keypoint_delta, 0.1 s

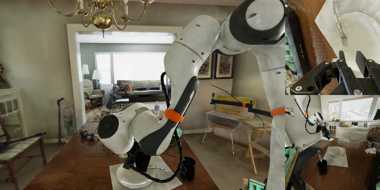R -27 408 586, 21 73 65, -36 67 -65, 27. Camera 605, 0 18 98, 100 0 0

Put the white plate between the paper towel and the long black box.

R468541479508482509514482520
